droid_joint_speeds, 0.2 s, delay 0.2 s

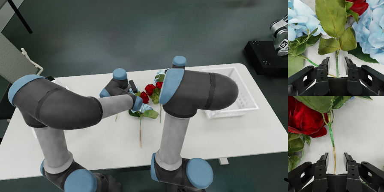R joints -196 -67 112 -135 -90 -30, 557 -268 49, 0 0 -100, 24 -97 0, 32. L joints -214 -69 116 -138 -90 39, 504 71 42, 0 0 -100, -96 -29 0, 30. Camera -99 -19 976, 57 -4 -82, -9 -100 -2

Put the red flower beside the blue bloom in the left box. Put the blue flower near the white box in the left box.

[0.00, 0.00, 0.00, 0.00, 0.00, 0.00, 0.63, 0.00, 0.00, 0.00, 0.00, 0.00, 0.00, 0.64]
